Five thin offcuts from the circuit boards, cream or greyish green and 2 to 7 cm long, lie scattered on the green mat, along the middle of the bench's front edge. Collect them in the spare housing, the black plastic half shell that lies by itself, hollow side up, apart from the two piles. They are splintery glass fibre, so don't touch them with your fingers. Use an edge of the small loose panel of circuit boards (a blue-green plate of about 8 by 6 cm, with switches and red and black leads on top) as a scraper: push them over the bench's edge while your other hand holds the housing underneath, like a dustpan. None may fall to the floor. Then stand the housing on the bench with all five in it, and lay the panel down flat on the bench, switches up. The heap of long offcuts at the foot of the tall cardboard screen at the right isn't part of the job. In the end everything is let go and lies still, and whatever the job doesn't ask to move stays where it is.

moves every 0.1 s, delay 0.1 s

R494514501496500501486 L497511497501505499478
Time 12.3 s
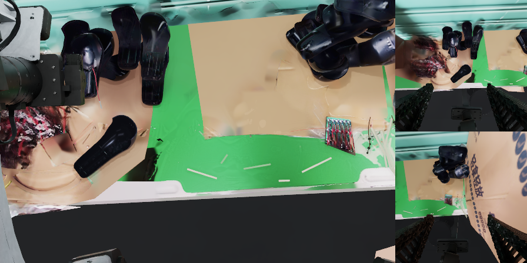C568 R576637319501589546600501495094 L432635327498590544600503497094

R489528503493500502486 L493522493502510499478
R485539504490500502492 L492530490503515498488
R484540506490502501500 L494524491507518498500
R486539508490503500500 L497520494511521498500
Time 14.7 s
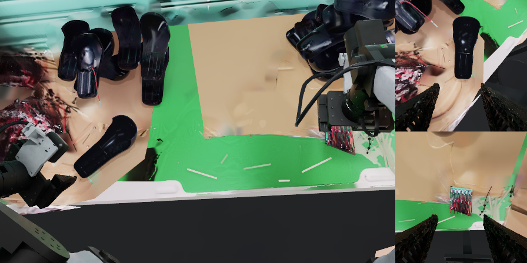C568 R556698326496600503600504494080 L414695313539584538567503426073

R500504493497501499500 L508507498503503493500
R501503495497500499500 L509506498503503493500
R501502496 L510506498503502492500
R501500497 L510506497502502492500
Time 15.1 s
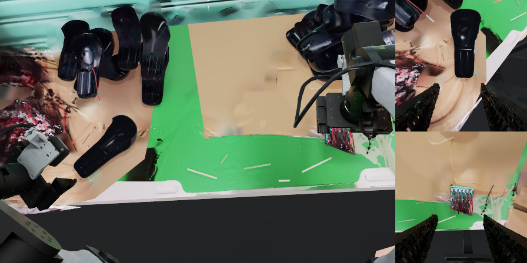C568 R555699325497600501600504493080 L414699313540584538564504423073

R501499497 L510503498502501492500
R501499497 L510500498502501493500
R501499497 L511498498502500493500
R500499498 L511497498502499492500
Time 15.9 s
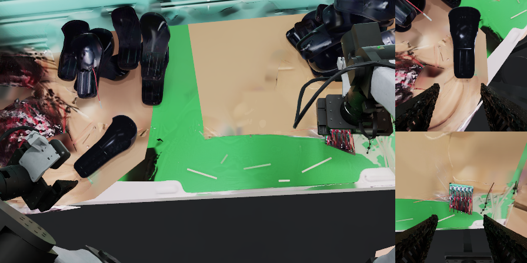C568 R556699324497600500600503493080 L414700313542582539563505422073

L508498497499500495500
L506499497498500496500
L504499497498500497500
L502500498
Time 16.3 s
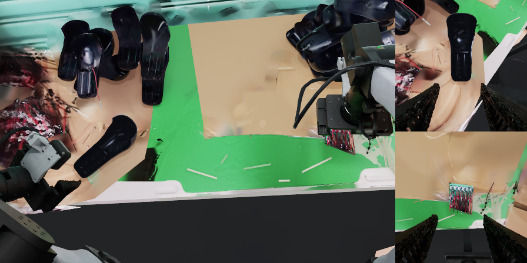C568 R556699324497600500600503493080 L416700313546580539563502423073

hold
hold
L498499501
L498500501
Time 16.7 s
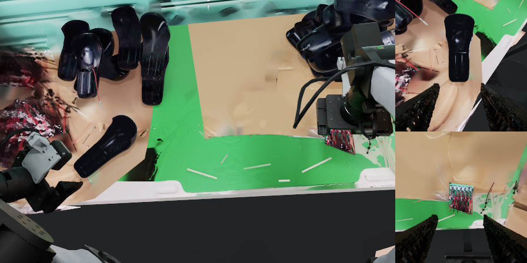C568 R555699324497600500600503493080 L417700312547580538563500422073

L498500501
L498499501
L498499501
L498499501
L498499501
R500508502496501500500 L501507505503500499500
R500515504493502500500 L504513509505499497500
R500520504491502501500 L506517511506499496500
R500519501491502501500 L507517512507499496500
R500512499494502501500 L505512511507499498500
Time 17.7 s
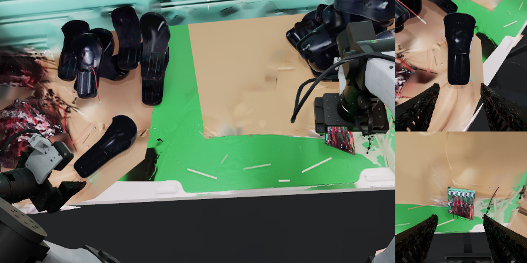C568 R555703326498600494600502493080 L418703313550577540564498423073

R500508500495502501500 L502510510506499499500
R500508499495502501500 L502510508505500500500
R500509499495503502500 L503512507504500499500
R500510498494503502500 L504513505504500499500
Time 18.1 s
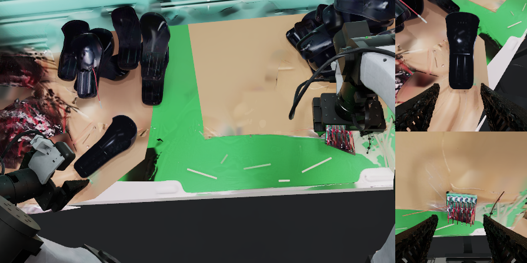C568 R555706327498599490600502493080 L418705315551574543564500423073

R500510497494502502500 L504513505504500499500
R500509498494502502500 L504511505504500500500
R500507497495502502500 L503508505503500500500
R500504496497502502500 L502505504
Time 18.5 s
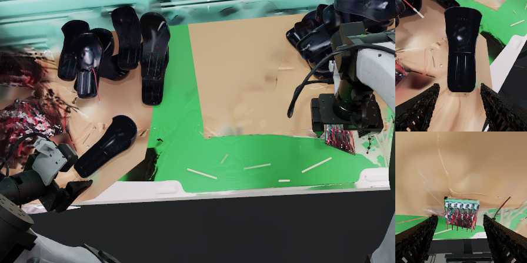C568 R555709327498599485600501493080 L418709315552573544565500424073

R500502496497502502500 L503504504
R500501496498502501500 L503503503
R500501496498502501500 L503503503
R500501496498502502500 L503503502
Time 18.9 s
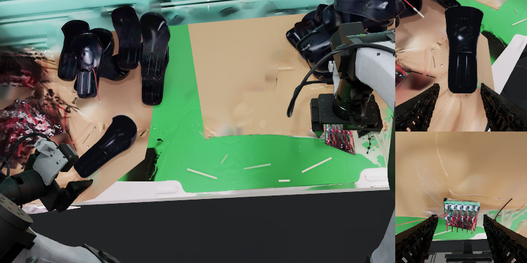C568 R555709327498599485600501493080 L419709316552573545564501424073

R500501496498502502500 L502502502
R500501496498502501500
R500501497
R499501498
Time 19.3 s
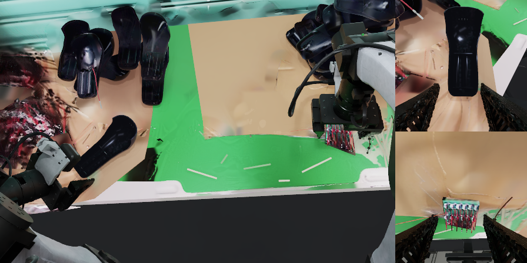C568 R555709326497599484600502492080 L419709317552572546564503423073

R499501498
R500501499
hold
hold
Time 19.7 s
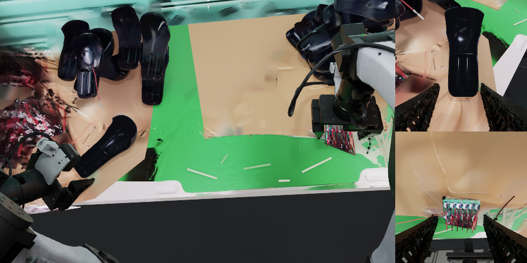C568 R555709326497599483600502491080 L419709317552572546564502424073

R500500500500500500460 L500501499499500500460
R500500500500500500460 L500501499499500500460
R500500500500500500460 L500501498499500500460
R500501500500500500460 L500501498499500501460
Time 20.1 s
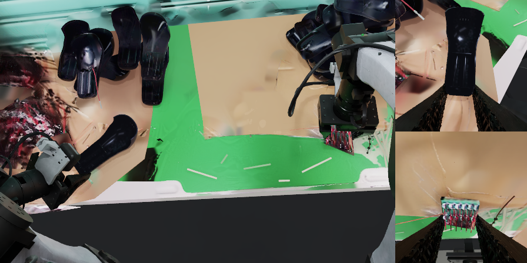C568 R555709326497599483600502491054 L419709317552572546565502424044

R500500500500500500460 L500501498499500501460
R500500500500500500460 L500501498499500501460
R497488502504499498490 L503487496499502501490
R494475504508497496490 L506473493498504502490
R490473506512494495490 L520470489498505502490
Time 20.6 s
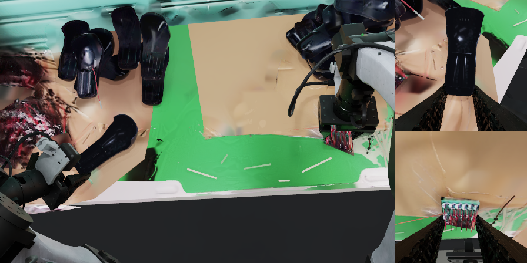C568 R555709326497599484600502491054 L420709316553572545564501423044

R487472508516490494490 L531470487499507503490
R489478507516489494490 L535477486500507502490
R492487508515489493490 L541486483498506500490
R493491512516489494490 L541490483497505500490
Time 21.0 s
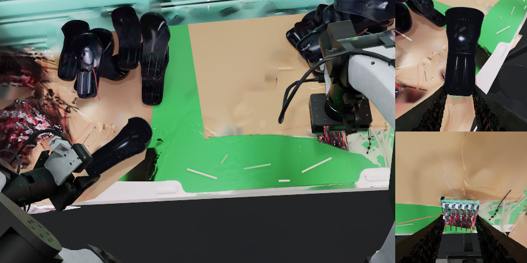C568 R550703326501600493600499499054 L430702313554574541558503418044

R493491515518488494490 L542491484498504501490
R492490517520486495490 L541491485499503501490
R491488519521485495490 L540492486499503501490
R490489520522485495490 L538493489499502501490
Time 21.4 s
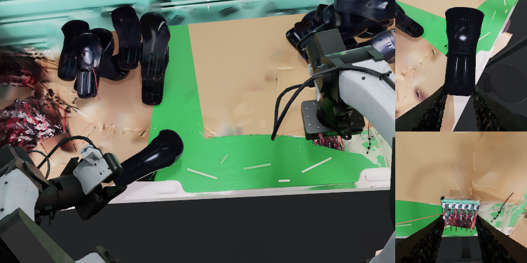C568 R548704326504600502600496509054 L445701307557575535551501414044

R490489521522485496490 L537494491500502502490
R490489521522485496490 L536494492501501502490
R490487523522485497490 L534493494502500503490
R489486523523485497490 L534493496502499502490
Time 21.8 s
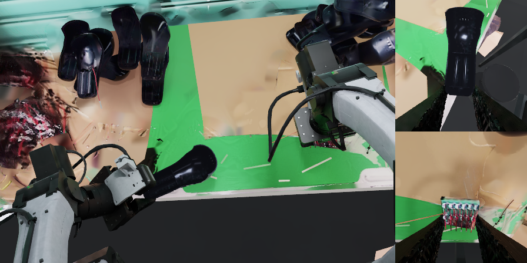C568 R545704326506599513598492520054 L460701300558576528543500410044

R488486523524485498490 L534493497502499502490
R487485523524485498490 L534494499502498502490
R491487517522488499490 L534493500502497501490
R493489511520492499490 L534492502504495501490
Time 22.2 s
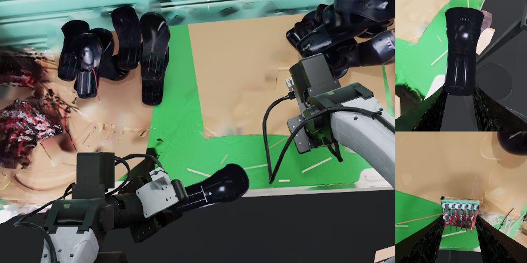C568 R543705327504597525595489530054 L473701293558579519534498406044

R496491505519495499490 L535490504505494500490
R497491504518496499490 L536489506506493500490
R497490504519497500490 L538487508507493499490
R497489505519499500490 L540485510509493497490
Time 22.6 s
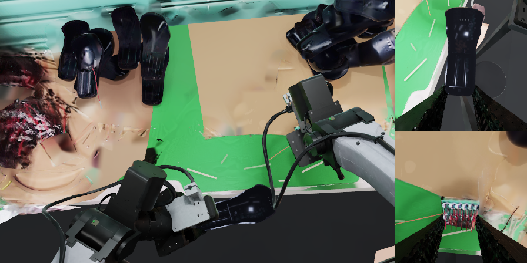C568 R543707323503595532593486533054 L484702285555582513527497404044

R497489507516499500490 L543484510509493496490
R497490510513500500490 L547482510509493494490
R498490513510500500490 L551478511510493492490
R498490513510500500490 L557478514511494490490
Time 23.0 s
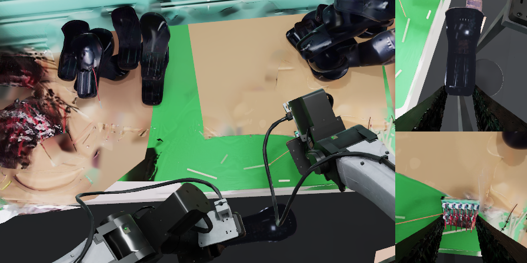C568 R542707321503593537593483533054 L492707278548587509524497403044

R498490512510500500490 L562477516511495487490
R498490512510500500490 L561477517511496485490
R497490512509500501490 L553488520510497484490
R497491511507500501490 L548496523510498483490
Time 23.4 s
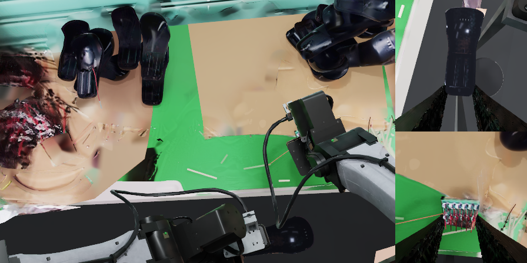C568 R543707322504591540593482533054 L501712276545589508522498402044

R497492509506500501490 L542501523510498483490
R498496505503500501490 L538509521509500484490
R499498502 L536513521509501484490
L537511521510501484490
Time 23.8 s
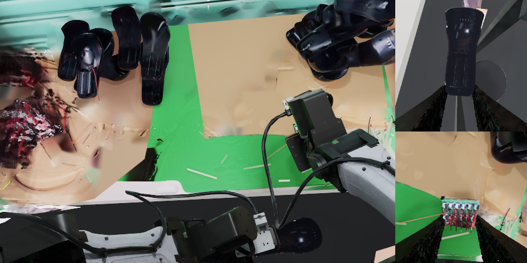C568 R542705325503589545593481532054 L505723277545589508522497403044

L539510523510502483490
L542507524511503482490
L541506524510503483490
L539494521510503482490
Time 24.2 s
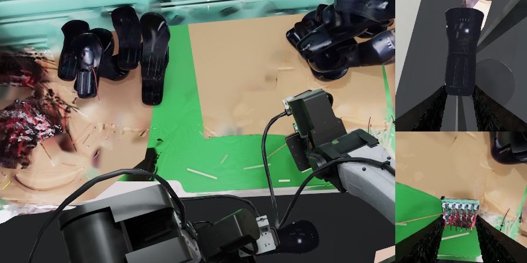C568 R542705325503589545593481532054 L505736278544590508521498402044

L542480529510499481490
L542473534510496482490
L538475536509494484490
L532478529508495487490
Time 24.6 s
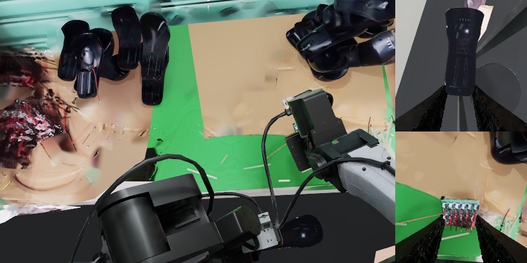C568 R542705325503589545593481532054 L510735282549586512524500403044

L528480527507495489490
L525481526507495490490
L525481528507493490490
L523481528507493491490
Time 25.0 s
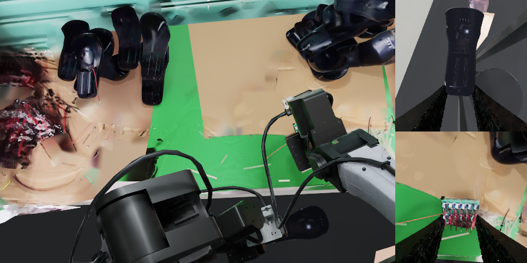C568 R542705325503589545593481532054 L512734285551585514526500404044

L523482528507493491490
L522482529507492492490
L520482527507493492490
L518484524506494493490
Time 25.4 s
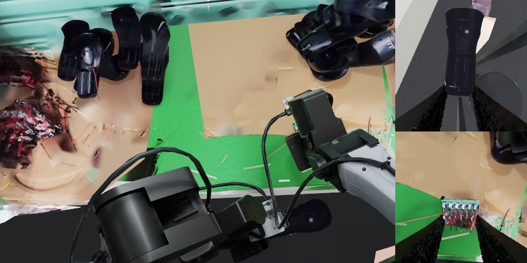C568 R542705325503589545593481532054 L513733287553584516530499405044

L517485521506496493490
L517485520506496493490
L517484520507497493490
L517484520507497494490
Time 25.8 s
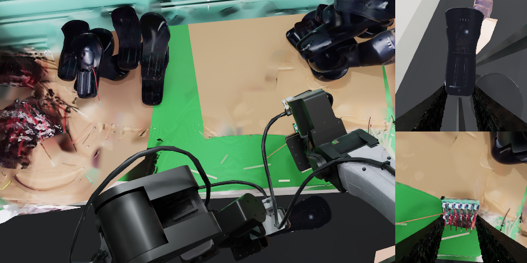C568 R542705325503589545593481532054 L514733288553583516531499405044

L516486517506497494490
L512488512505498495490
L508491507504499496490
L506492505503500497490
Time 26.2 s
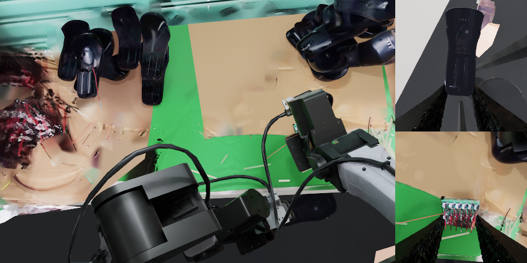C568 R542705324502589545593481532054 L516732291554582521533502406044

L505493503502500497490
L504494502
L504495502
L502498501
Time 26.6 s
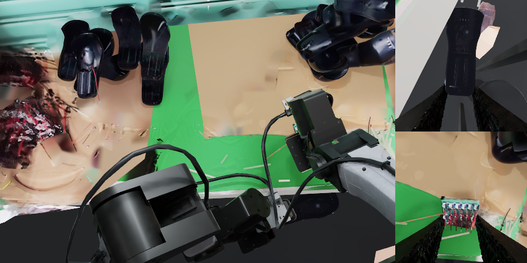C568 R542705324503589545593481532054 L517730292556580522534503406044

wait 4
R501507496500500498490
R502514492
R503515485
R502510483501500498490
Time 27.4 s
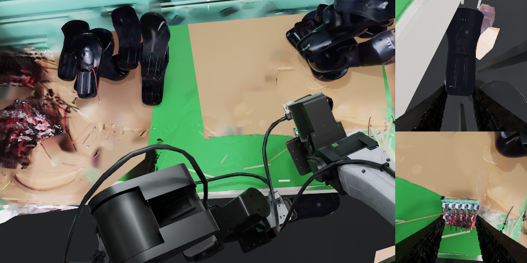C568 R542707322503590544592481533054 L517730292556580523534503406044

R501508477
R502509471
R504510468497502499490
R506511467496502498490
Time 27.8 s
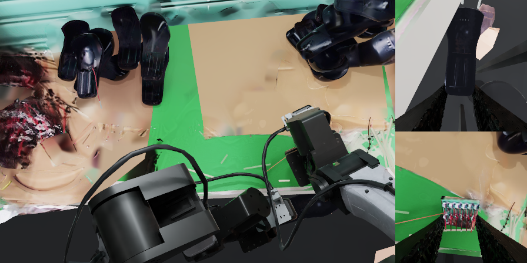C568 R541707318502588548592480533054 L518730292556580523534503406044

R507511467496503498490
R507511467495503497490
R509511467495503497490
R510512468494503496490
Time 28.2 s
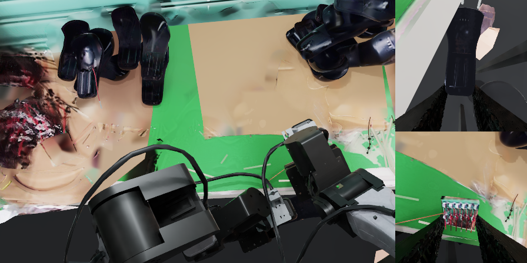C568 R540706311500586550592480533054 L518730292556580523534503406044

R511512469494503496490
R512513469493503496490
R512513469493503495490
R512514469493503495490
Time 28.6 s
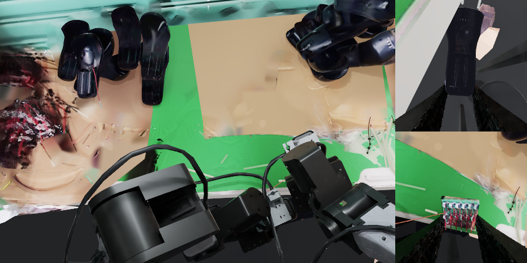C568 R540706307500586551593481533054 L518730292556580523534503406044

R512502472493503495490
R513490476493503495490
R503488493492503495490 L494500499
R489485515494502497490 L488500499
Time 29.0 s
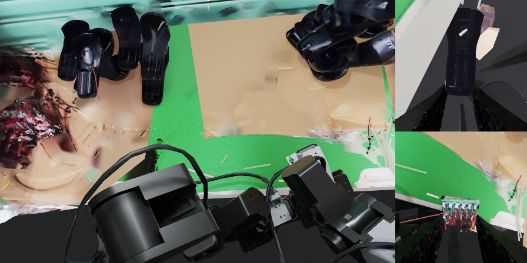C568 R542705299503589545592480533054 L518730292556580523534503406044

R481487526497501498490 L486499498
R477494530497501499490 L482499497
R475496533498501500490 L481499497
R471494540499501502490 L481499497
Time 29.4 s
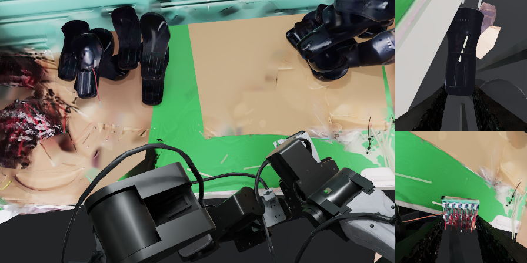C568 R536704305507592539591479535054 L514730293555580523534504406044

R468494544500501503490 L481499497
R469494543500500503490 L482498497
R471496539 L484498497
R478497531500500502490 L487498497
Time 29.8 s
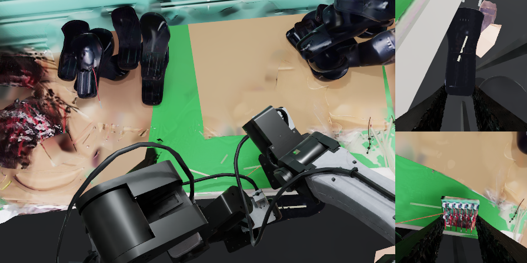C568 R527703317506593536592481534054 L509730293555580523534504406044

R487500513503500501490 L485498497
R494502500504500501490 L483498497
R497504493505500500490 L482499497
R499503494505500500490 L487499496
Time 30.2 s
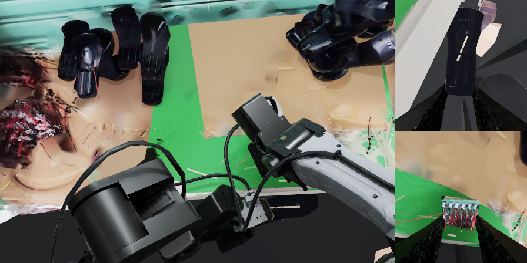C568 R525704319505593536592482535054 L506730292555580523533504406044

R499500497507501500490 L489499497
R499498501508502500490 L490498497
R500498499508502500490 L489499497
R500498499508502500490 L488499497
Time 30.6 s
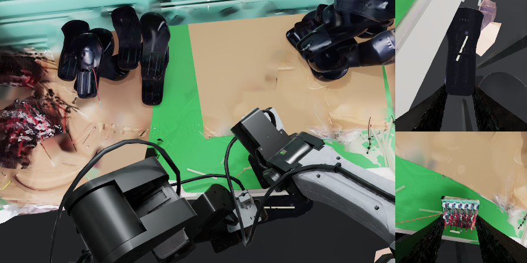C568 R525706315504593537592482535054 L503730292556580523533504406044

R501498499508502500490 L488499497
R501498499508502500490 L488499497
R500498502507502500490 L491498497
R500497505506502500490 L493498497
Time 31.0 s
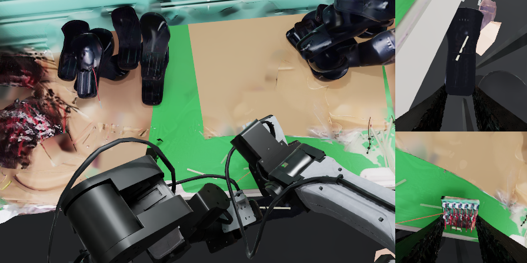C568 R525706312504592540592481535054 L501730292556580523533504406044

R500496507506502500490 L495499497
R501496507505502499490 L496499497
R501497506505502499490 L496499497
R501497506505502499490 L495499497
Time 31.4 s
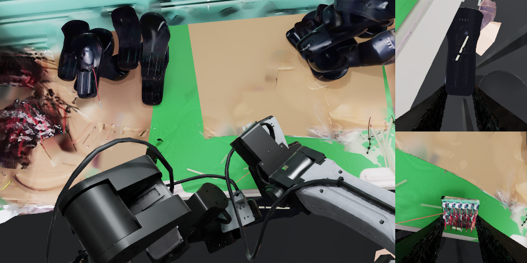C568 R525706313504591541592481534054 L501729292556580523533504406044

R500497505504501499490 L496499497
R501498503 L498500497
R501499502 L499500497
L500501497
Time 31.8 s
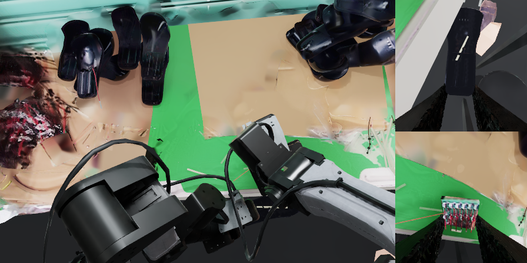C568 R525705314505589544592479532054 L500729292556579524534504406044

L500501497
L500501498
L500501498
L500501498
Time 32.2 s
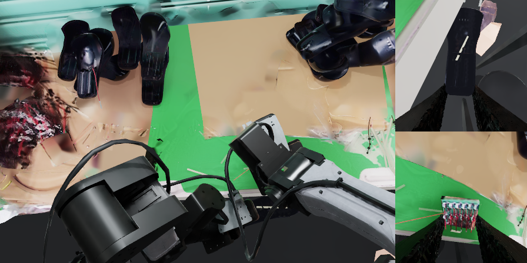C568 R525705314505589545592478532054 L500729292556579523535503406044

L500501498
hold
R500507493500499501490
R500513488
R500513481501499501490
R498509479
R500510475
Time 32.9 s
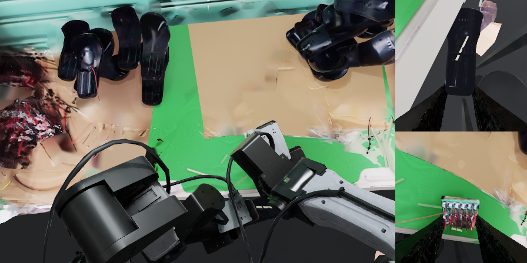C568 R525707311504587549592477533054 L500729292556579523535503406044

R502510474496501500490
R504511473495502500490
R505511472494502499490
R507512470493502499490
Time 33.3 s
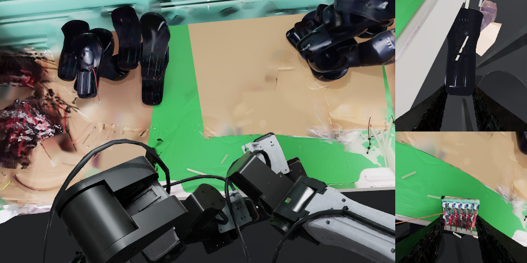C568 R523707306501585552592478533054 L500729292556579523535503406044

R508512470492502498490
R510499474492502497490
R510486477491502497490
R505485497491502497490 L496500499499501500490
